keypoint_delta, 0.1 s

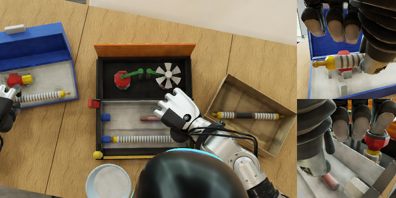R 66 800 83, -11 99 1, 68 8 -73, 21, tips -10 -89 135, -11 -121 137, 0 -89 87, 13 -92 84, 29 -94 79. L -259 797 123, 20 95 25, 6 -26 96, 13, tips -6 91 140, -7 115 142, 3 86 87, 16 91 87, 32 92 84. Camera 879, 3 99 16, 100 -3 0

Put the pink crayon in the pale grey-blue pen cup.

R498502499495499502502500496t500499500i500501500m500500500 L502498501502501490504494515i500500500
